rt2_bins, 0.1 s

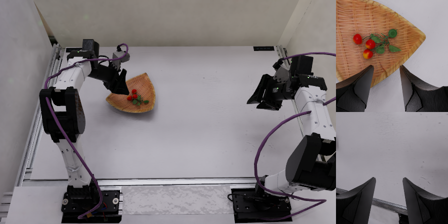R 319 -294 181, 48 37 -80, -13 -87 -48, 45. L 423 204 128, 19 -71 -67, -79 -52 32, 46. Camera -183 24 963, 51 0 -86, 0 -100 -1

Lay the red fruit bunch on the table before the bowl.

0 127 122 129 126 128 128 121 129 127 127 131 126 125 121
